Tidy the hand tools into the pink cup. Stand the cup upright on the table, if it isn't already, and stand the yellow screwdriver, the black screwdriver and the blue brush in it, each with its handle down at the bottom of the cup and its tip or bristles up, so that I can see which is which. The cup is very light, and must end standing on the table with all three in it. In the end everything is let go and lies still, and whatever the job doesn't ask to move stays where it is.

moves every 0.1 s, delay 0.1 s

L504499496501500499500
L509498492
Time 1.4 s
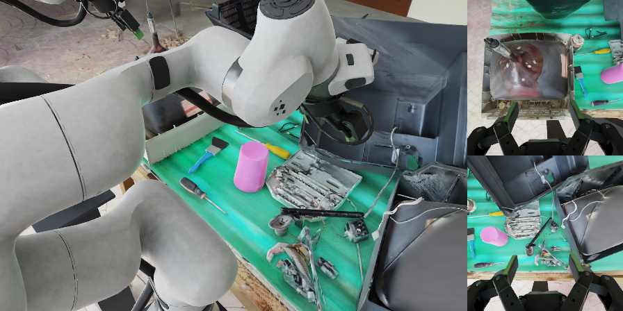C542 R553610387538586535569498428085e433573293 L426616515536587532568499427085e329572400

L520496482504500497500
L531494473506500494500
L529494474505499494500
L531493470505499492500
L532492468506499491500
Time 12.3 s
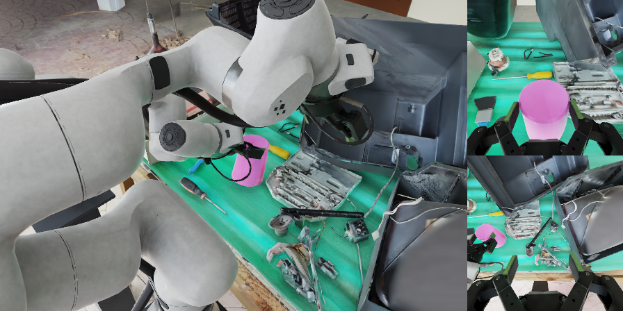C542 R553610387538586535569498428085e433573293 L517676456555562556574495433083e396584381

L480490498469492513490
L480490497470492513490
L480490496471492513490
L483491494472492513490
L486492492473492513490
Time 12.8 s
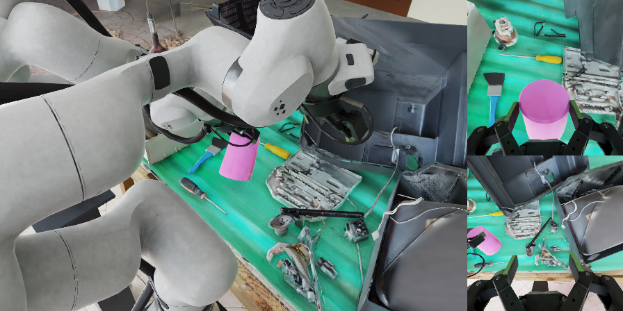C542 R553610387538586535569498428085e433573293 L511673459539583539583487445083e395560403

L492498495474491513490
L497502498475490512490
L503509504476490513490
L507514508477489513490
L510517509478488514490
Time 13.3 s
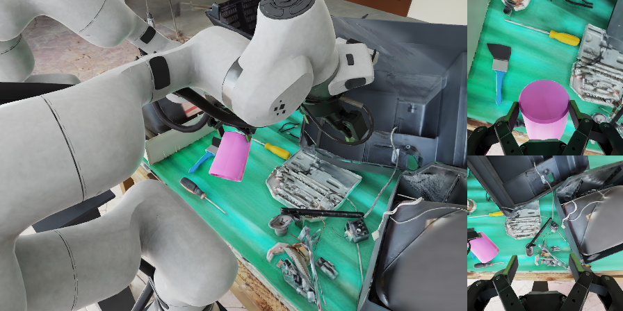C542 R553610387538586535569498428085e433573293 L505676460519597514591488460083e398552423

L511520510479488514490
L511525510481489516490
L511531512483489517490
L511528510490492514490
L512530510492493514490
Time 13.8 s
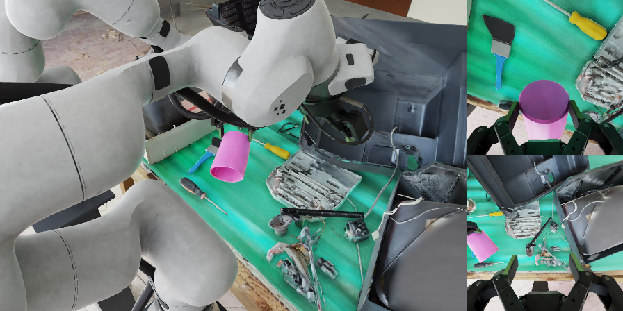C542 R553610387538586535569498428085e433573293 L505681464502599486597495477083e410556430

L512529507492494513490
L512528506491494513490
L511523506494495510490
L510522506495496509490
L509520504495496508490
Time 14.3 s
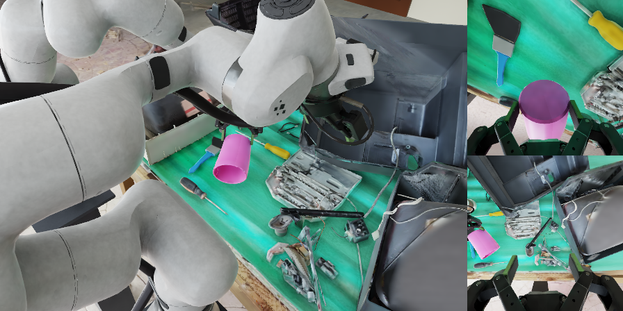C542 R553610387538586535569498428085e433573293 L506687467490596476598507484083e422564431

L509519502495496508490
L508519503495496508490
L508518503495496507490
L508518502495496507490
L508518502495496507490
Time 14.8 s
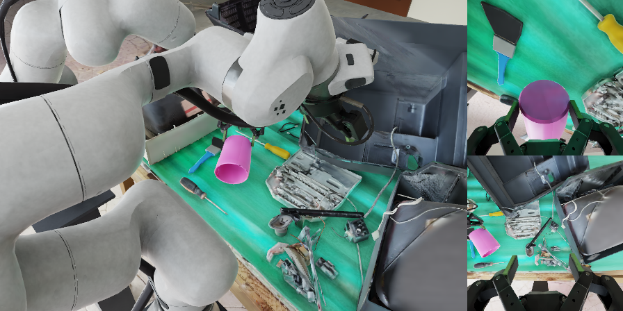C542 R553610387538586535569498428085e433573293 L506690469483594469598513487083e429569432

L507516500497497506490
L507515499498497504490
L507513497499498503490
L506511496499498503490
L506510496499498503490
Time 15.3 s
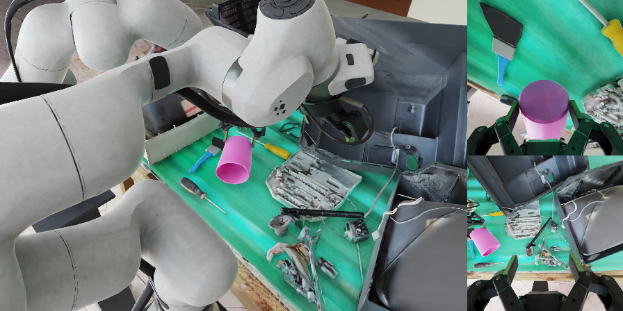C542 R553610387538586535569498428085e433573293 L507692470481593467598516487083e432572434

L505510496499497503490
L504510498499498502490
L503508499
L502504500
hold
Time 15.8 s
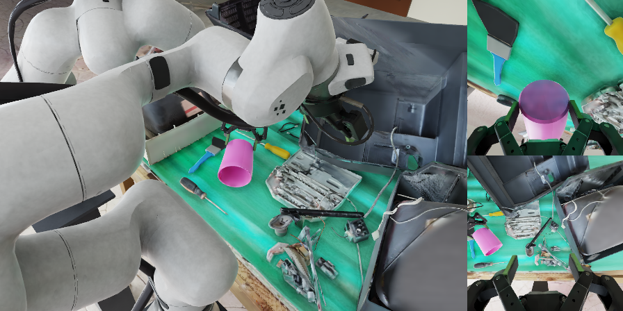C542 R553610387538586535569498428085e433573293 L508695469479592466598518488083e434575433

L500497500
L500497499
L499497499
L498497499
L498498499
L498498499
L498498499
L498498499
L498498499
L498498499
